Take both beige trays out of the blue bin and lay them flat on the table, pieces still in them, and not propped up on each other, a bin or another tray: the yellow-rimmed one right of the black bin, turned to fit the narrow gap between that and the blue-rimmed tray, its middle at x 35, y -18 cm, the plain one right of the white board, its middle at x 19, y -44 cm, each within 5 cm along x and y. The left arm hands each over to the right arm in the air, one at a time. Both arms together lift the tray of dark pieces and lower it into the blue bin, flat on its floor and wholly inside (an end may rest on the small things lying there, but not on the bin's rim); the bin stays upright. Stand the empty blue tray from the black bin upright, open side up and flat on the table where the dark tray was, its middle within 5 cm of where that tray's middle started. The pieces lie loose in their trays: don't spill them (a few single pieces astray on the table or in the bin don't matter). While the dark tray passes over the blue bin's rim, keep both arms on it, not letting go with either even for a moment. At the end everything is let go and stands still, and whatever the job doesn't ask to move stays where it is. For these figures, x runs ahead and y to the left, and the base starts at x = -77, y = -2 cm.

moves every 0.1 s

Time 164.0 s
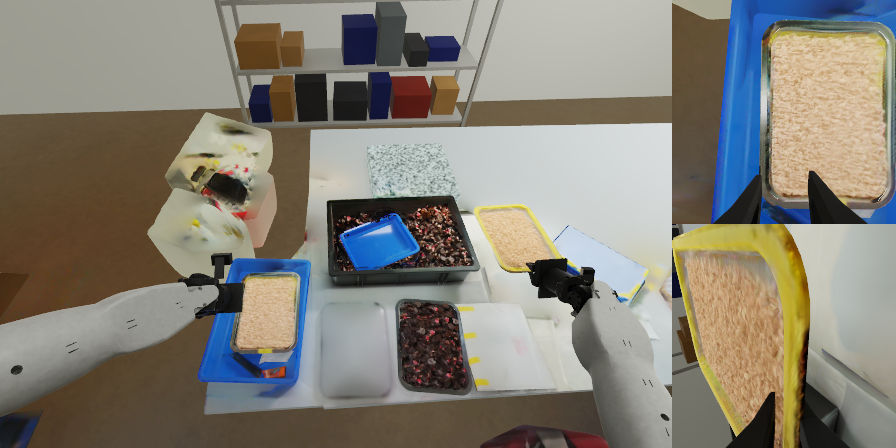C548 R634692380495559581504581441011e603642235 L433686351499590544600499504028e375586252 E500549

R508496502 L492502495
R506496502 L495502497
R504497501 L499502497
R503497501 L499501497
R503497501 L499501497
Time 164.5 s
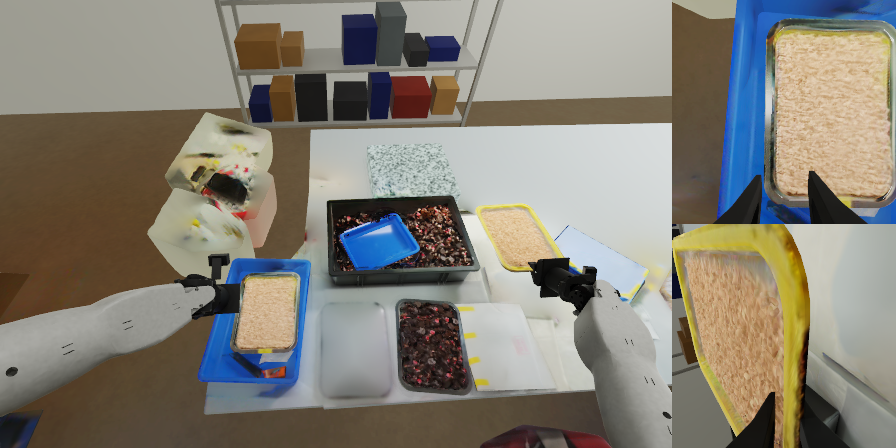C548 R636692381495559581504581441011e604642235 L432686351499590544600499504028e374585252 E500549

R503497501 L499501497
R503497501 L499501498
R502498500
R501498500
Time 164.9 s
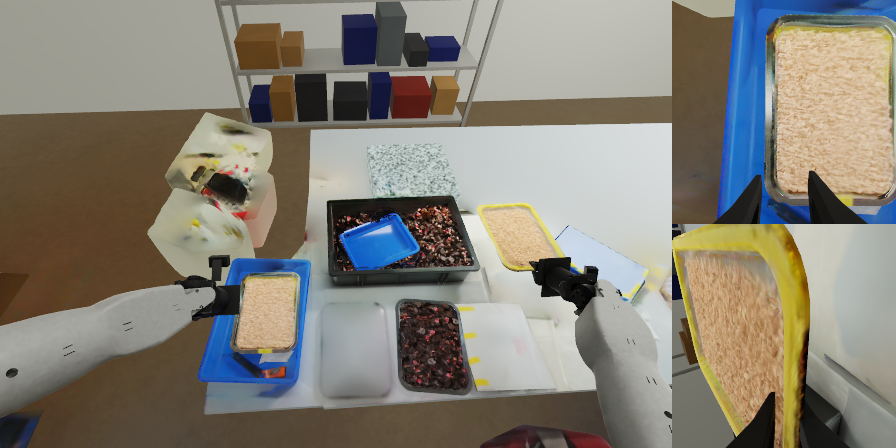C548 R636691381495558581503581442011e604642236 L432687350499590543600500503028e374585251 E500549

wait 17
R499505499500501500490 L499504502
R499511499 L499509505
R499525497 L497520510500501501500
R497535496 L501528514
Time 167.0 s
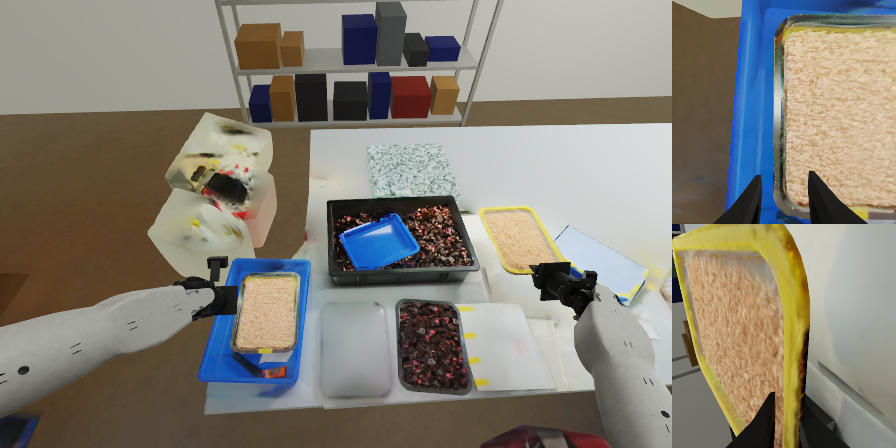C548 R638697380496557582502582443011e604642236 L429693353498590543600501503028e376588253 E500549

R498526497 L502521510
R497526498 L502522509
R496529500500500499490 L502526514e516520507
R497528499 L496526514e517520507
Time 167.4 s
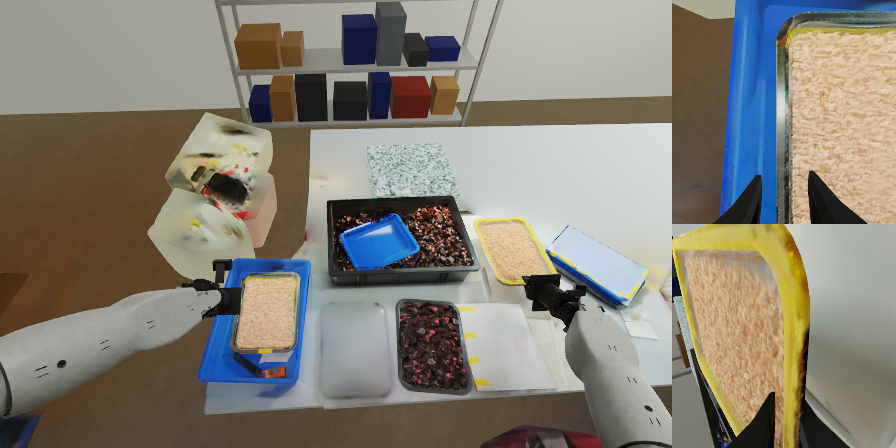C548 R637707379496558582503582442011e603641239 L428701357498590543600501502028e381593256 E500549

R497526498 L502526507
R498521499 L505522505
R497517501 L503518507
R497511502e493497510 L502512505
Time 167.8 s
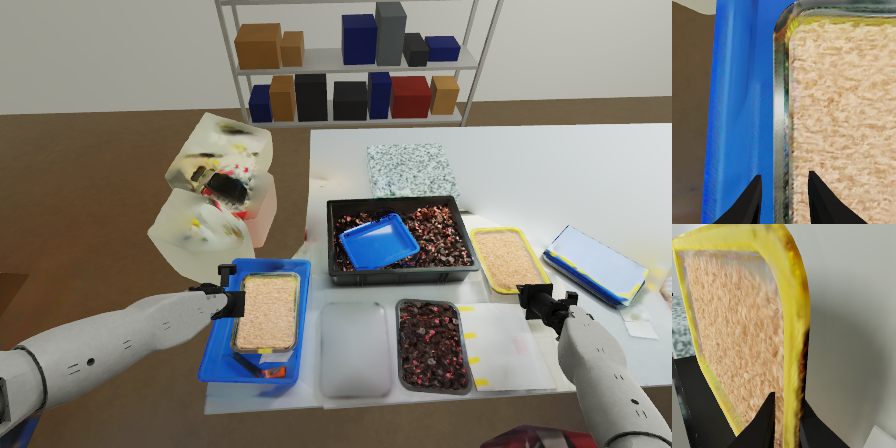C548 R637718378496559581503581442011e602640242 L428711360498591542600501502028e386598259 E500549

R498508502 L502509504
R497507502 L502508503
R495507501 L502507502
R496507501 L503507502
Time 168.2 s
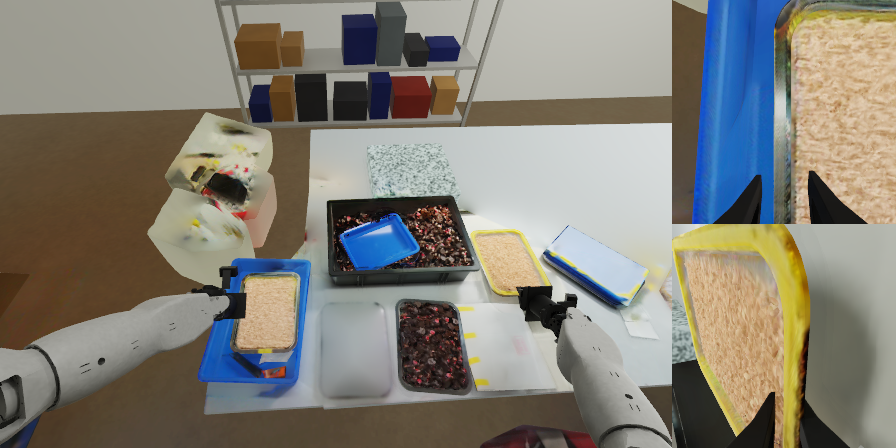C548 R638721378497558581502581442011e601640245 L428715361498591542600501502028e388601260 E500549

R497505501 L503506502
R497505501 L503505502
R496505502 L503505502
R496503502 L502503502
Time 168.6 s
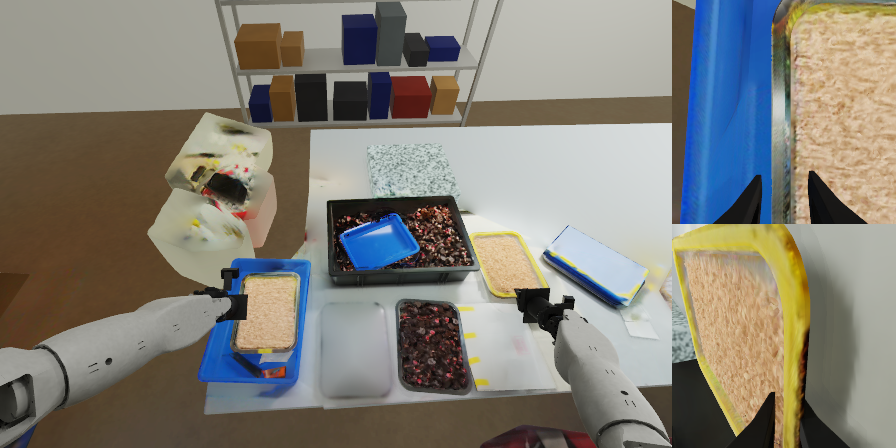C548 R637723378497558581502581442011e601639247 L428718361498591542600501502028e390602261 E500549

R496501501 L502501501
R497500501 L502499501
R496500501 L502498501
R496499501 L503498501
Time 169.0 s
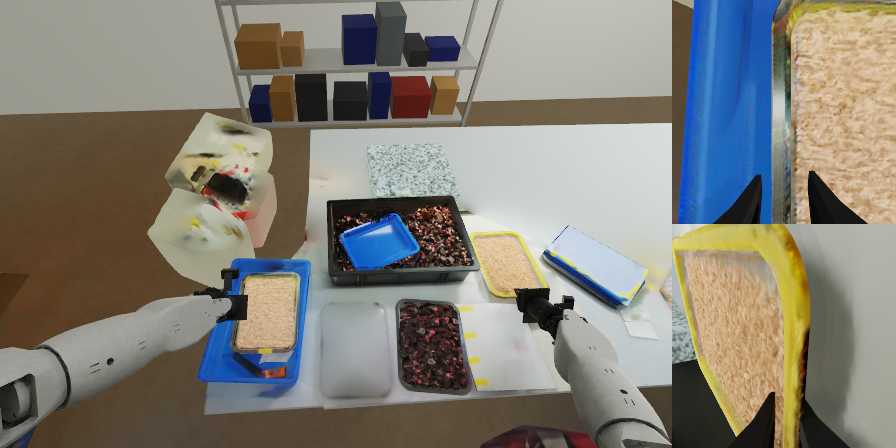C548 R637724378497558581502581442011e601639247 L428718361498591542600501502028e390602261 E500549

R496499501 L502498501
R498499500 L502499500
hold
hold
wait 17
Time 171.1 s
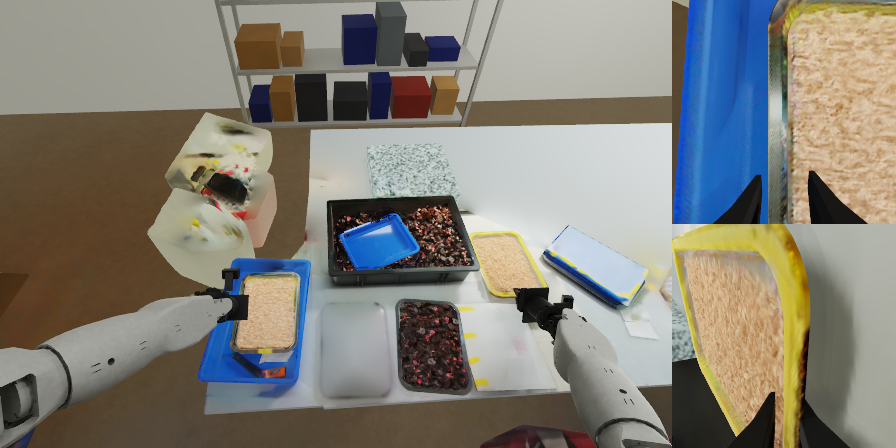C548 R637724378496559581503581442011e601639247 L428718361499590543600501502028e390602261 E500549

R500499500500501500514 L501500500
R500499500500501500512 L503501500
R500499500500500500509 L503504500
R500502498 L502506500
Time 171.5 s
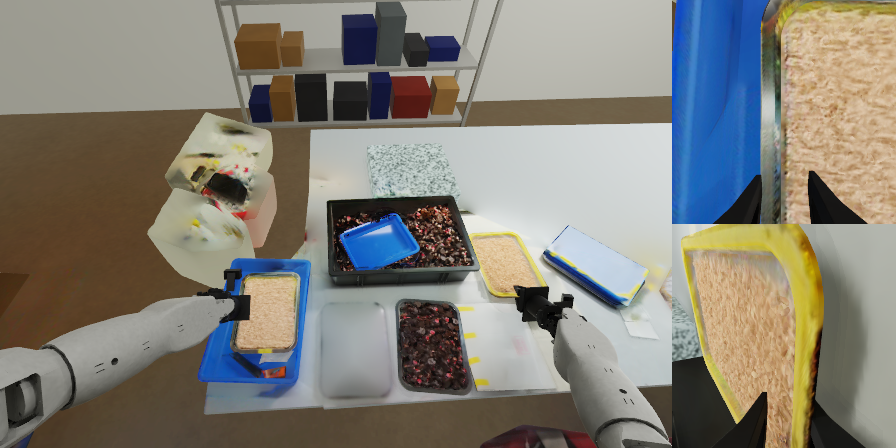C548 R637723379496558582503582442021e601639247 L429719361499590543600500502028e391603261 E500549

R500502498 L500504500
L499501499
hold
hold
hold
L498499500
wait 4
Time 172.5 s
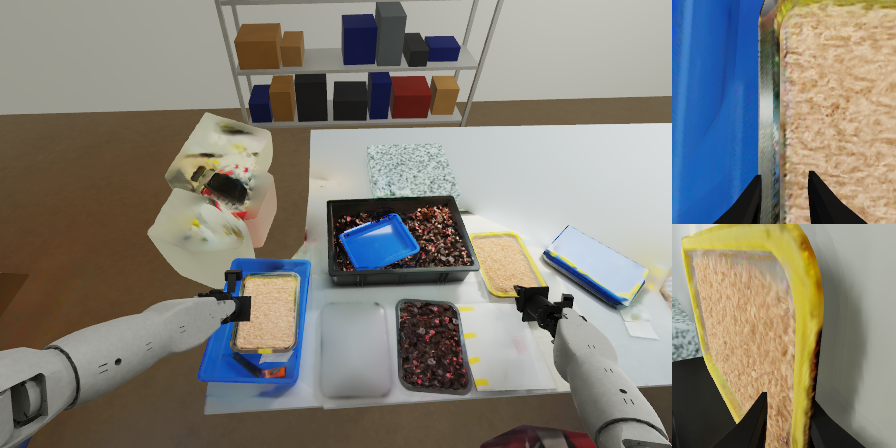C548 R637723379496558582503582442021e601639247 L429720361499590543600500502028e392604262 E500549

L500499500500500500472
L500498500500500500472
L500498500500500500486
L501499500500500500489
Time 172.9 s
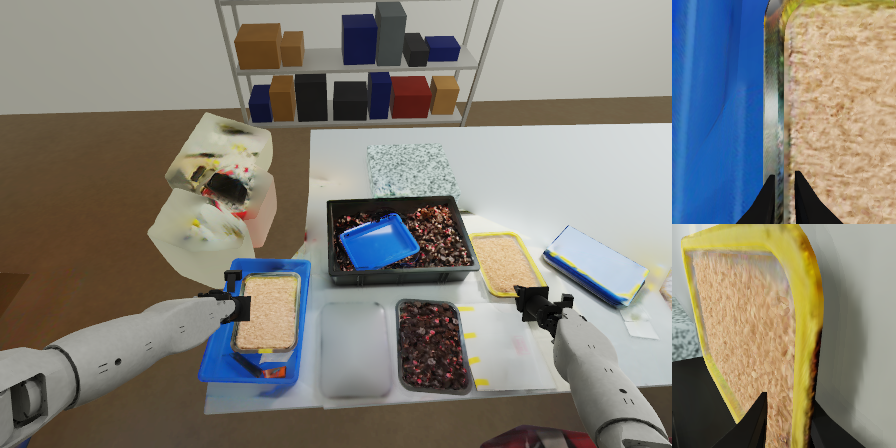C548 R637723379496558582503582442021e601639247 L429720361498590543600501502012e392604262 E500549

L501499500500500500489
L501498500500500500489
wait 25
R500498497 L500494500
R501498494 L500489500
R501497488 L503478500
R503495482 L501469500
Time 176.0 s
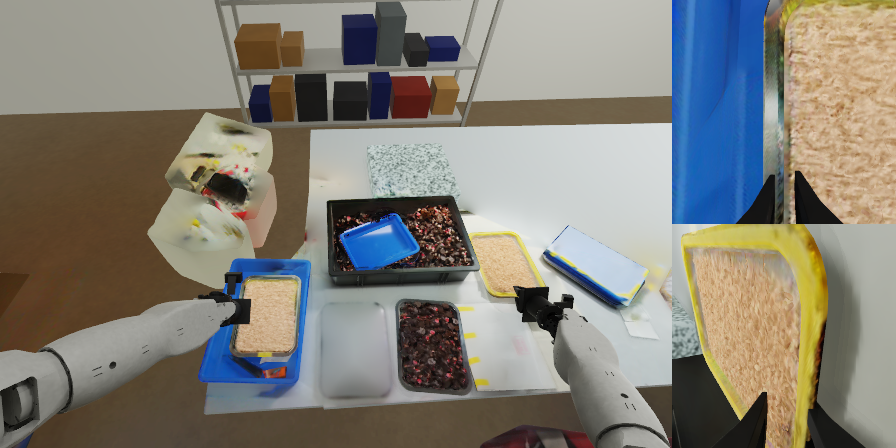C548 R636721377496558581503582442021e601640244 L430718358497591541600502501012e390602260 E500549

R504490478 L502461504
R504486477 L502453511502500498490
R503488482 L503459512
R502478483 L509459511502501499490e491490495
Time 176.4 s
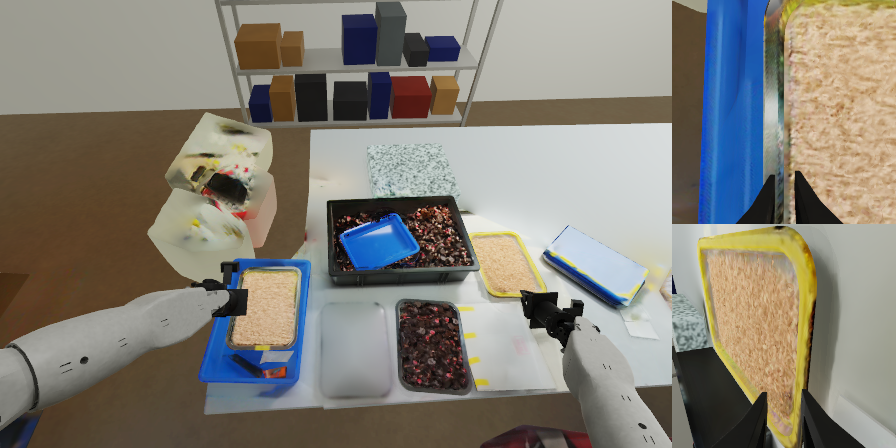C548 R637717371496557582503582443021e601643234 L431707358499591541600501501012e385597259 E500549

R502464483 L516456508501503500490e492491495
R497453486501498500500 L530456507501505498490
R491455487500496500500 L537459508501506498490
R482462490501493500507e495503480 L538466512502506499490
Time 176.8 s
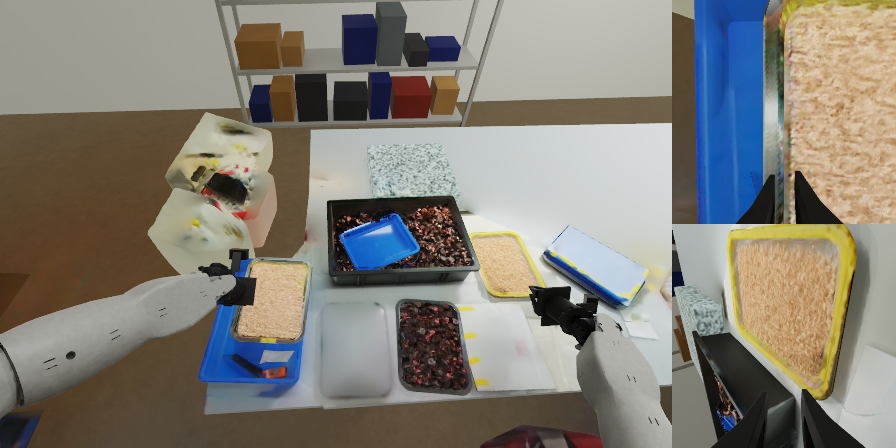C548 R635702366494558581504581442021e602645223 L438694359500592539600502495012e383594258 E500549

R477469493501491500507e495502485 L539471515502506498490
R477478494500492500500 L537478513502505498490
R473483494500491499507 L538484511502506498490
R470484494500490500507 L539487511501506499490
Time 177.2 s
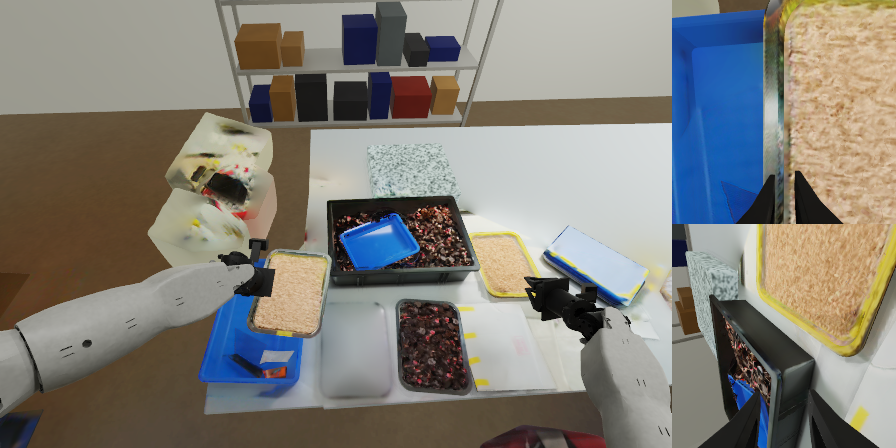C548 R626690365485557581511582444030e600646219 L451688362503592540599501488012e386595263 E500549

R468484493500489500500 L540489512501507499490e518510513
R469483495500489500506 L542490512501507499490e520511514
R468484495500488500505 L543493510501506498490
R469486495500488500500 L541496508501506498490
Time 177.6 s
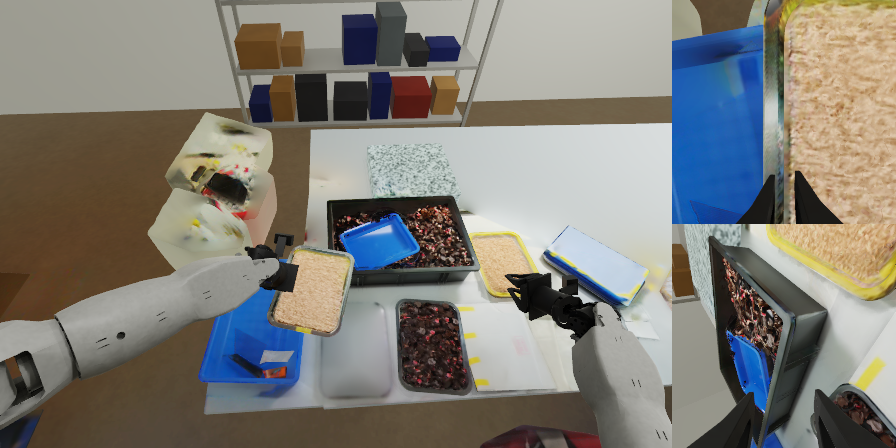C548 R611685363471557577519582446037e600646216 L465686365507592540598501479012e393599268 E500549

R469488494500488499500 L541494510501506499490
R468491494500488499500 L541491511501506499490
R467492494500488500500 L541490512502506499490
R468493495500488500500 L537490511502506498490
